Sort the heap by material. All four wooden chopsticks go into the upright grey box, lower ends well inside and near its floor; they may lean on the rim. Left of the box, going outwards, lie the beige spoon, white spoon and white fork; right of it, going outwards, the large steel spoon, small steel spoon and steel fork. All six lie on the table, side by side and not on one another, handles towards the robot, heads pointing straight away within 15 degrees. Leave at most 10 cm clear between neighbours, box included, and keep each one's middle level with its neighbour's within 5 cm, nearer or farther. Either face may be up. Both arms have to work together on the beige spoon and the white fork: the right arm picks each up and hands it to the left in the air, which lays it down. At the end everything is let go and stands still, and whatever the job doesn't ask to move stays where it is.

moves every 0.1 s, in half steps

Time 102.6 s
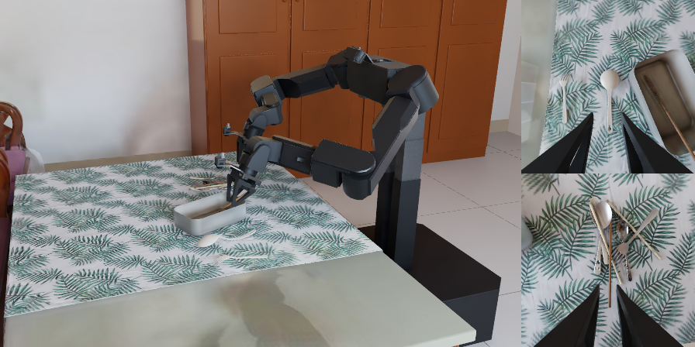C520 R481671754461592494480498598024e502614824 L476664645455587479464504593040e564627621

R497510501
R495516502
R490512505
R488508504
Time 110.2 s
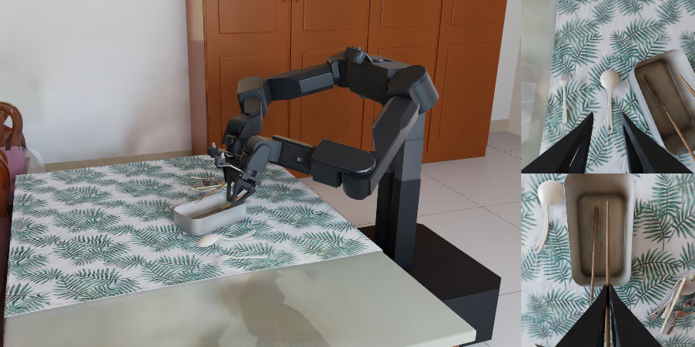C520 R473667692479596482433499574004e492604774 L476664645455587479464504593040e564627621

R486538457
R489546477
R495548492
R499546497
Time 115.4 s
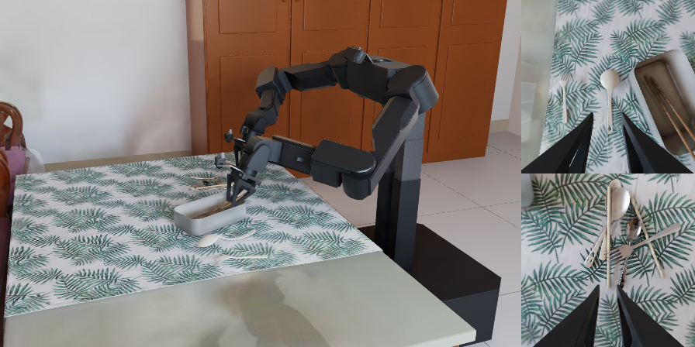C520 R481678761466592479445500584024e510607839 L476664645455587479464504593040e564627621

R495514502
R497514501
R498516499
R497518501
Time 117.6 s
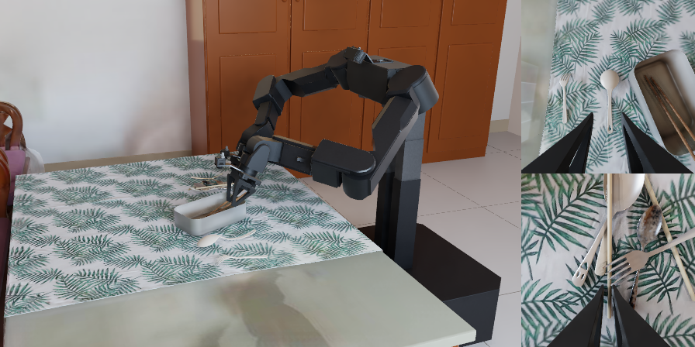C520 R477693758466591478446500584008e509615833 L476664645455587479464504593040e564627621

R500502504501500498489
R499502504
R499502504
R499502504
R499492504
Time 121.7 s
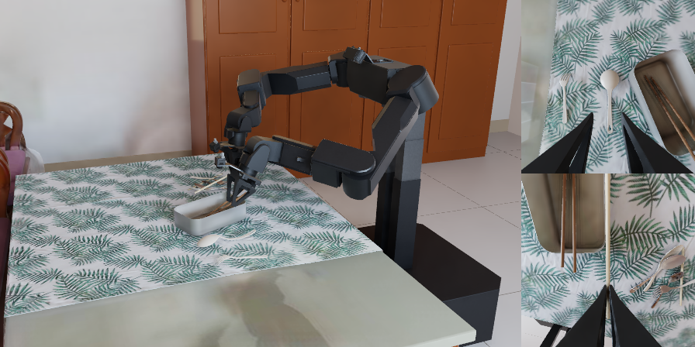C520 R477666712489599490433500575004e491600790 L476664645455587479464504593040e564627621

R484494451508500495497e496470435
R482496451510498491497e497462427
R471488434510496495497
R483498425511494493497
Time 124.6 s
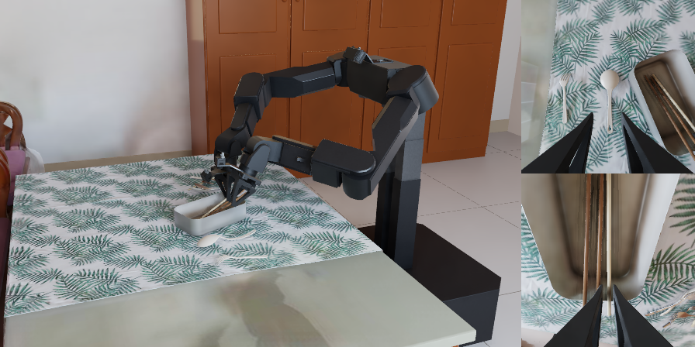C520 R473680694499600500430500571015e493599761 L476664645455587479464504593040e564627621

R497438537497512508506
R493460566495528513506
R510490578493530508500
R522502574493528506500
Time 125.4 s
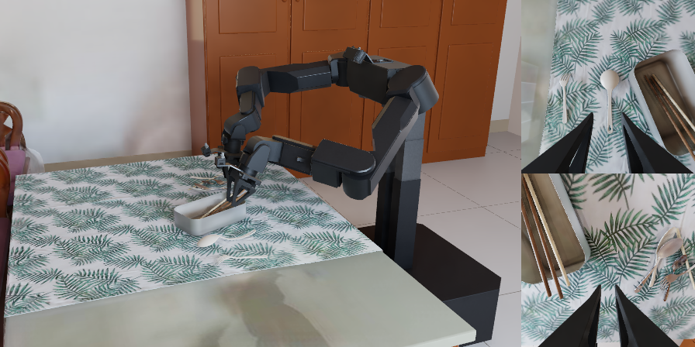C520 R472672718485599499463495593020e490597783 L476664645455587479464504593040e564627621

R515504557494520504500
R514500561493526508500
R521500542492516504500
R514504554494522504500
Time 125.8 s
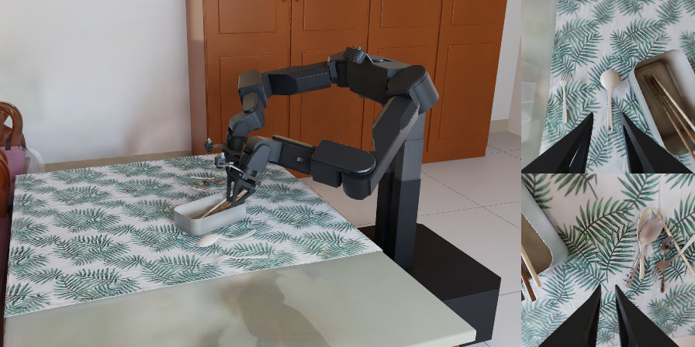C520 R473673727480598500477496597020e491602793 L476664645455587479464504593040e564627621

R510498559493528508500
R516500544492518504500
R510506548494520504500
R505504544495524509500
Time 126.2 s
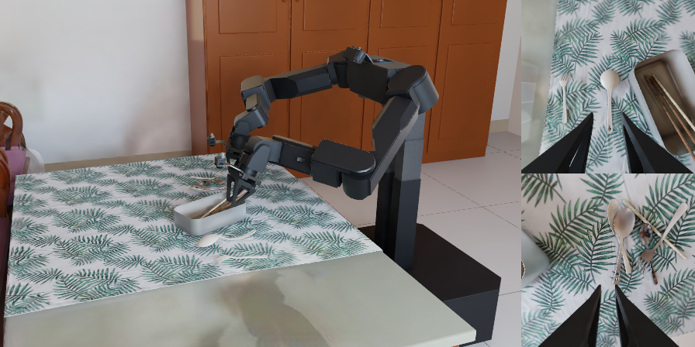C520 R473674738474597501496498600020e494609802 L476664645455587479464504593040e564627621

R511508540493520506500
R503514531497514503500
R477502515499506508500
R483508505
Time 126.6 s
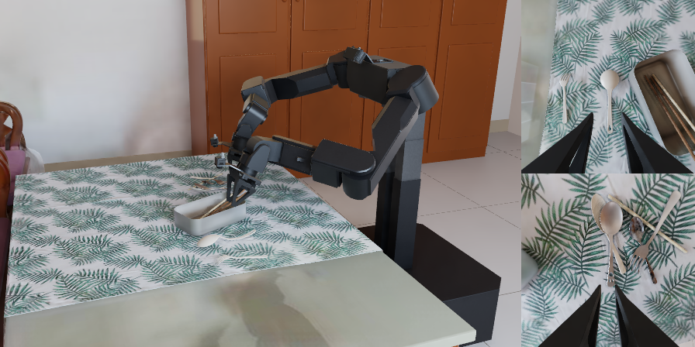C520 R474677743472596502503499600020e495610806 L476664645455587479464504593040e564627621

R493514506
R494518511
R498520512
R498522512
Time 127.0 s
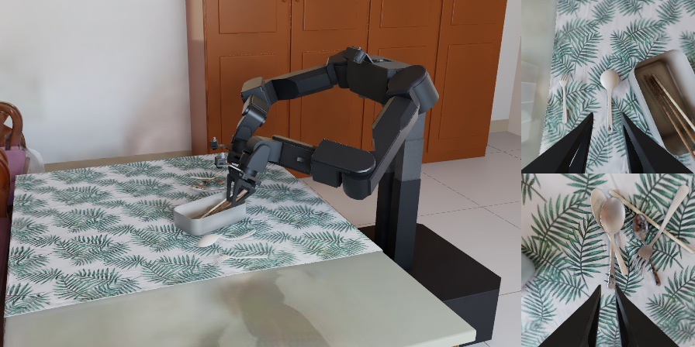C520 R474680742474596501503500600020e495611806 L476664645455587479464504593040e564627621

R493518512e510528508
R493514512e510528508
R507512505
hold
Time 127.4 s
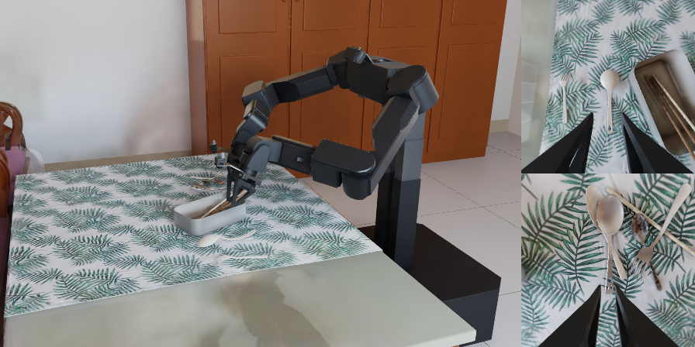C520 R473682743472596502503499600020e496615807 L476664645455587479464504593040e564627621

R496494500
R495494502
R495494502
R497496501
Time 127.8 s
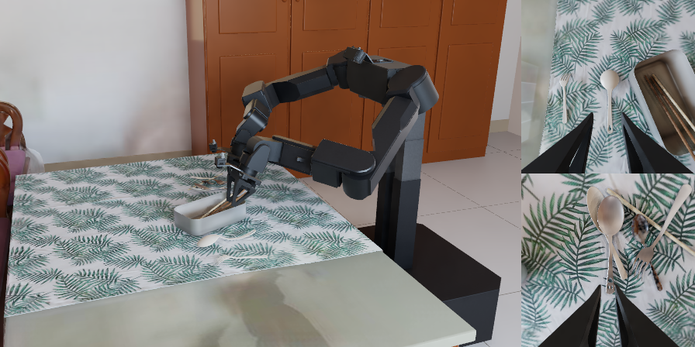C520 R473682743472596501503499600020e496615807 L476664645455587479464504593040e564627621

R497498503
hold
hold
hold
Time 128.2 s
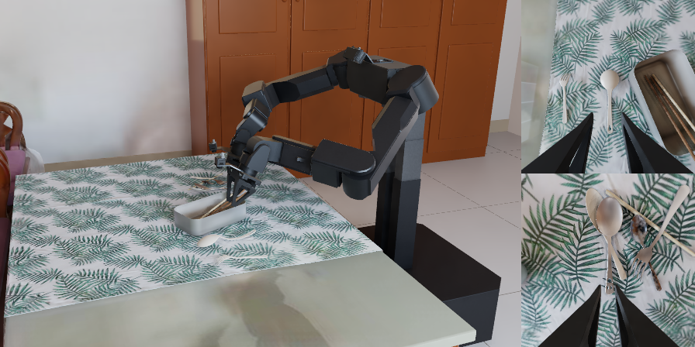C520 R473682744472596502504499600020e496615807 L476664645455587479464504593040e564627621

hold
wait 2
R505530504500498500508
R507560509500496500508
R508556514503500499505
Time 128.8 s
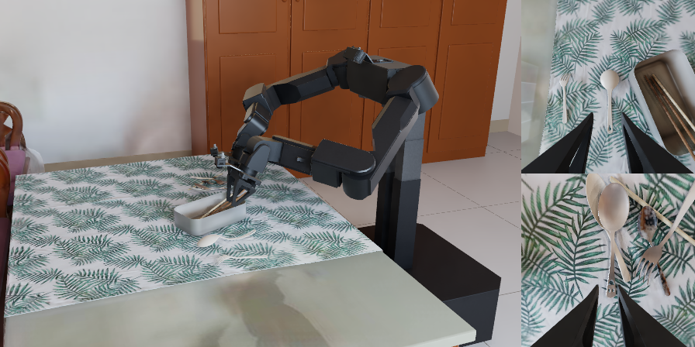C520 R475688744473596500502501600027e497618808 L476664645455587479464504593040e564627621

R503526516504502500496
R494504504
R493498502
R493498502
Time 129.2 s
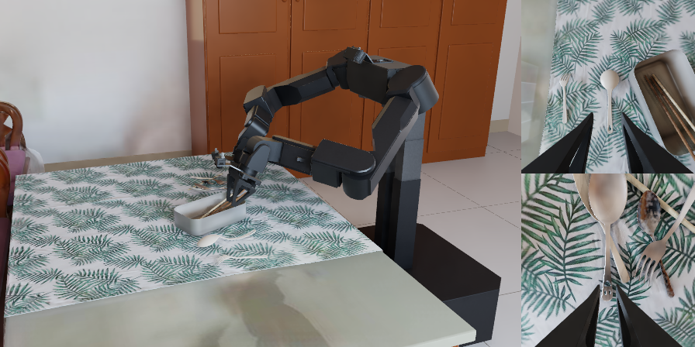C520 R475690745474597500502500600023e498620808 L476664645455587479464504593040e564627621

R493498502
R495500502
R495498502
hold
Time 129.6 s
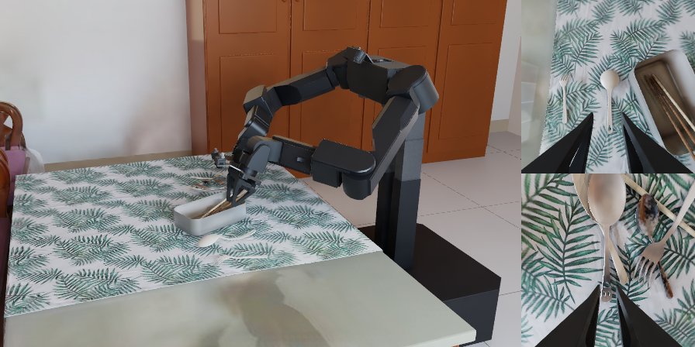C520 R475690745473596501502499600023e498619808 L476664645455587479464504593040e564627621

hold
hold
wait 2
R497512501
R496524500
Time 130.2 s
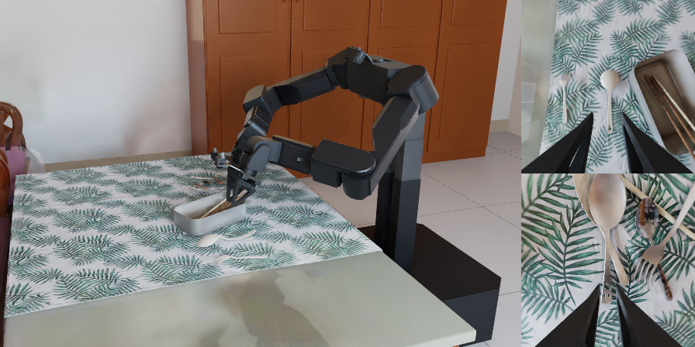C520 R474690745472596501502500600023e498619808 L476664645455587479464504593040e564627621

R499526502
R506524500
R511518498
R510514497
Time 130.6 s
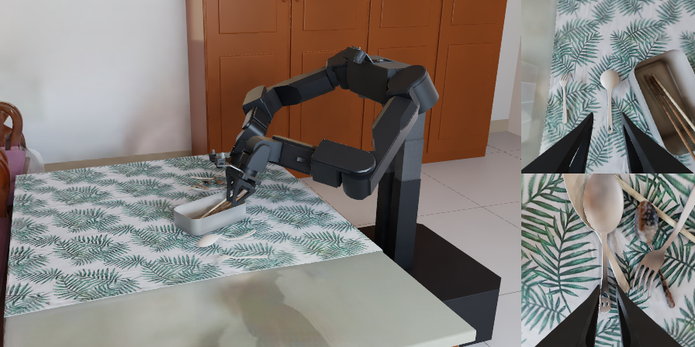C520 R472692746472596502503499600023e498620808 L476664645455587479464504593040e564627621

R510510497
R510510497
R510510495
R510510495
R508508496499500497478
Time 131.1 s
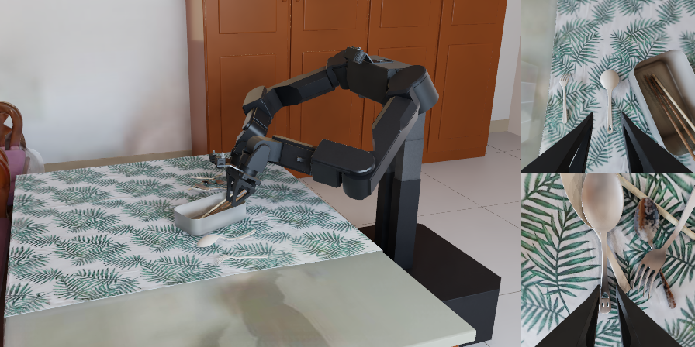C520 R473693746472596501503500600018e498620808 L476664645455587479464504593040e564627621

R505504498499500497478
R504504500501500498489
R504504500501500498489
R504504500500500500489
R504486500
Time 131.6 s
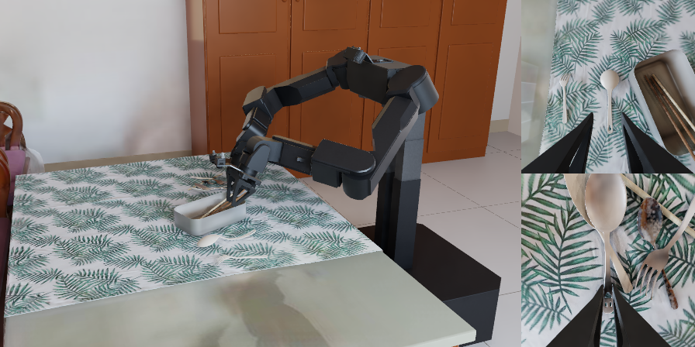C520 R473693745472596501503500600013e498620808 L476664645455587479464504593040e564627621

R506470500
R504442500
R505420493
R500400494494496504490
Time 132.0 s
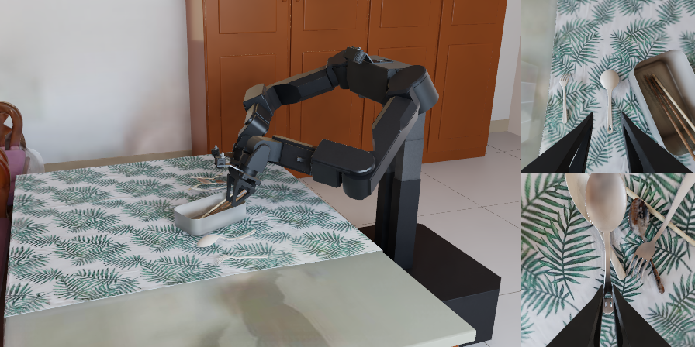C520 R475686746474596503503497600013e497617808 L476664645455587479464504593040e564627621

R503396497494498504490
R500426496494498504490
R484452492497496509490
R490480498
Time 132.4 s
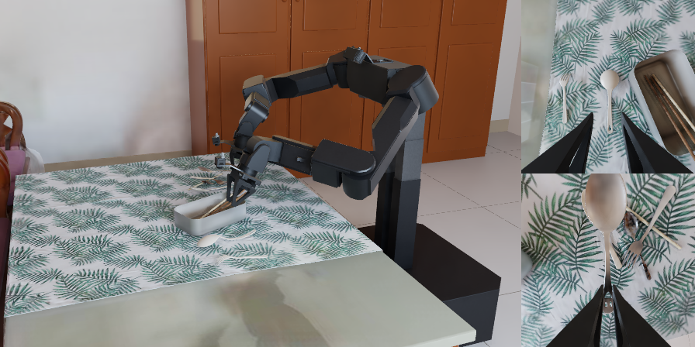C520 R476676746474597502503499600013e496609809 L476664645455587479464504593040e564627621

R494486500
R496488499
R496486500
R496486499
R496488500
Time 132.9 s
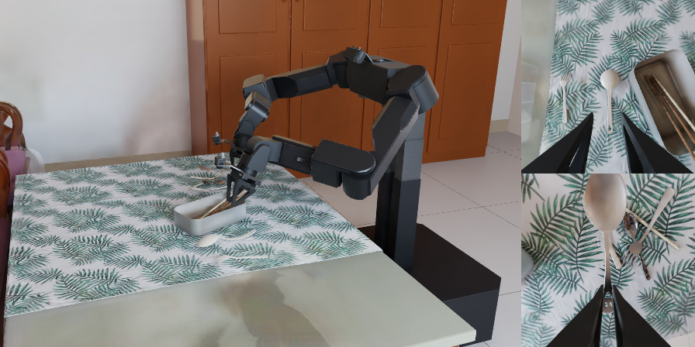C520 R476675746473596501502499600013e496609809 L476664645455587479464504593040e564627621

R497494501
hold
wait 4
R486506474502492501490
R472514447503482503490
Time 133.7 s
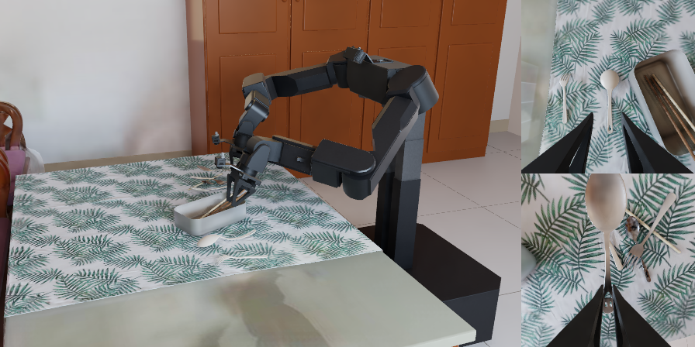C520 R475675744472596500498499600013e495607808 L476664645455587479464504593040e564627621

R460516434507480505490
R470512448505488504490
R467514456506488507490e491502448
R462518448507484505490e492502442
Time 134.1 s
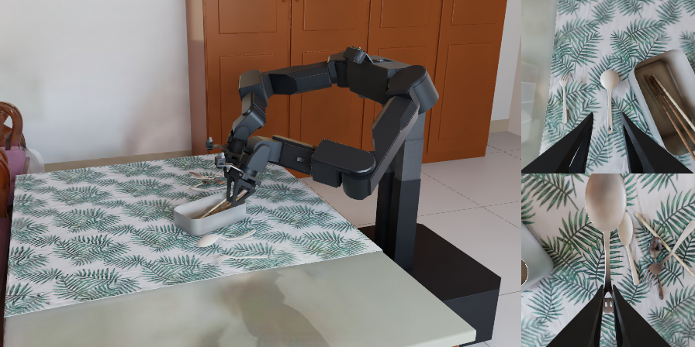C520 R469677733469595499485496599013e492602797 L476664645455587479464504593040e564627621

R465528438506482502490
R477518447505486504490
R466514458504490506490
R466522460504488506490
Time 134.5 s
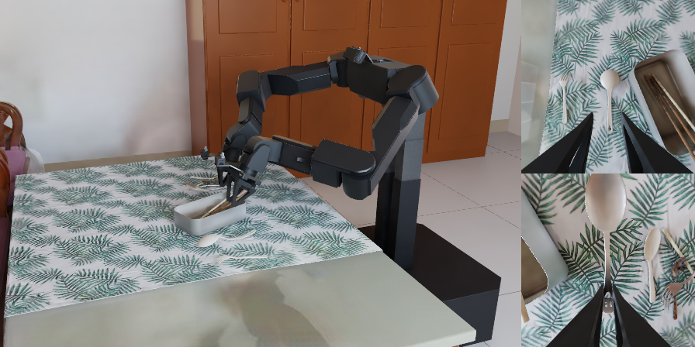C520 R466680723469595497474495596013e491601787 L476664645455587479464504593040e564627621

R464526465507492505490
R479518465503492503490
R481518482
R487522495
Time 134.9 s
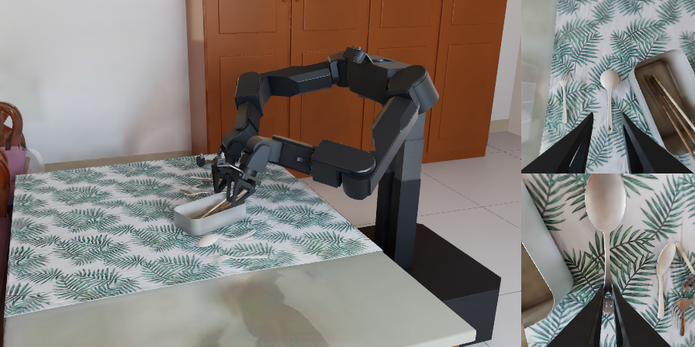C520 R461684718467594497468492595013e491602780 L476664645455587479464504593040e564627621

R492530499
R500532496
R506532496
R502526494
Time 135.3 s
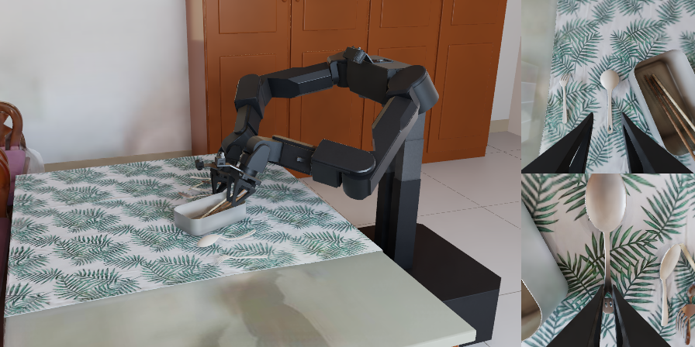C520 R461687718467594497469492595013e491604780 L476664645455587479464504593040e564627621

R500524494
R500526494
R502524494
R501516496503500499527
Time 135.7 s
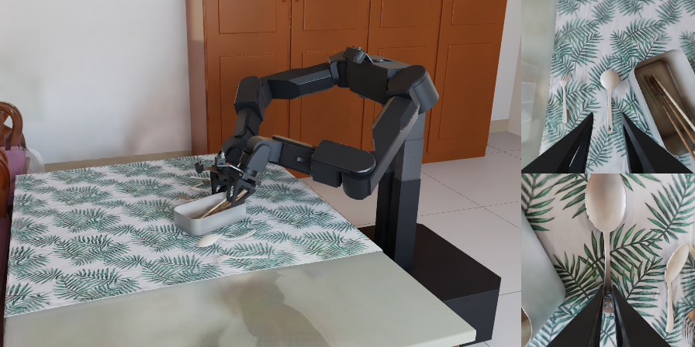C520 R460690718467594497469492595013e491606779 L476664645455587479464504593040e564627621

R501512496502500501527
R500508494502500501523
R503508492500500500505
R503508492
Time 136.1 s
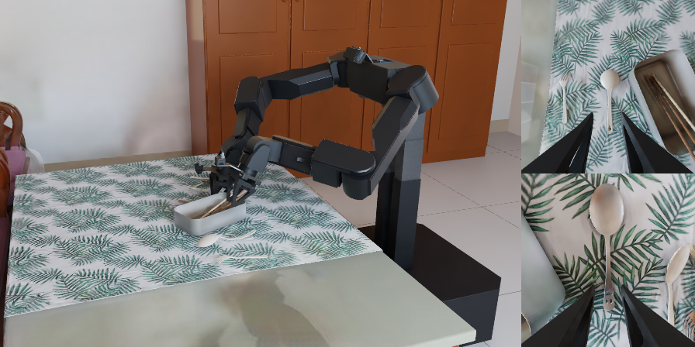C520 R460690718467594498469491595038e491606778 L476664645455587479464504593040e564627621

R503508497
R503506499
hold
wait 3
R498472506
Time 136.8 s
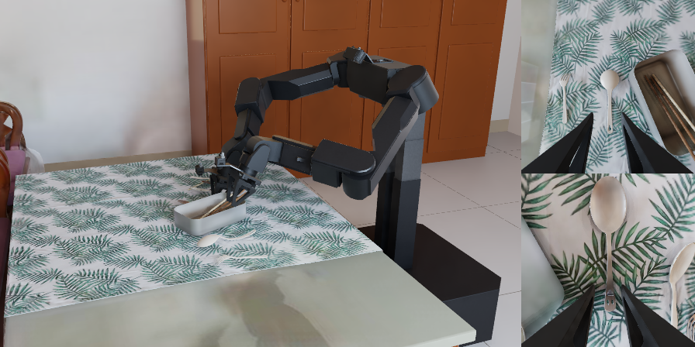C520 R461692718467594498469491595038e492607778 L476664645455587479464504593040e564627621

R497444509
R499420519
R496408533497498501500
R509438557495496496492
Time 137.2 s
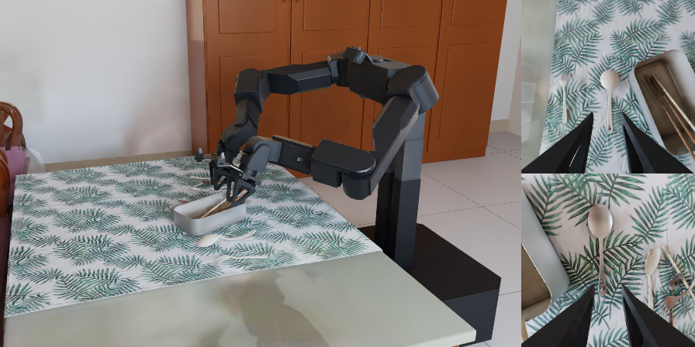C520 R460681720466594498469491594038e490599782 L476664645455587479464504593040e564627621

R521468570494494493492
R523484570496494492495
R525486571496494492500
R526482569496494494500
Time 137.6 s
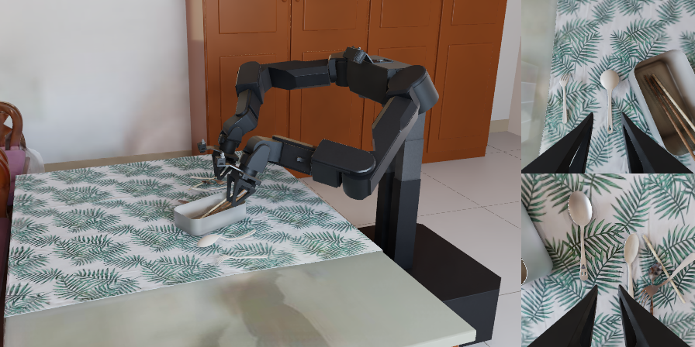C520 R463677733469595494465495594030e491595797 L476664645455587479464504593040e564627621

R522482572496496494500
R519490571498496495500
R518494560498494495500
R520498550498496495500
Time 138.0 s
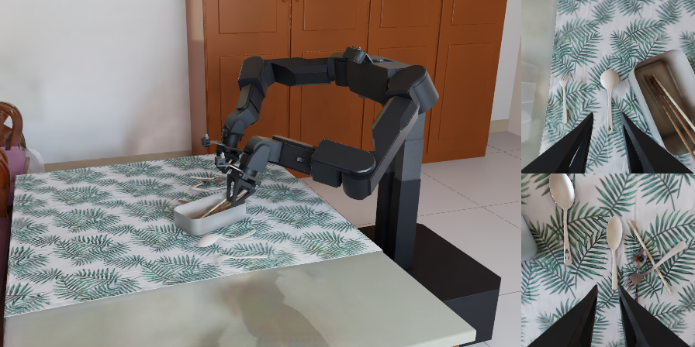C520 R466676745474596490463499593030e494593811 L476664645455587479464504593040e564627621

R510496538
R504506518
R502514505
R502520505
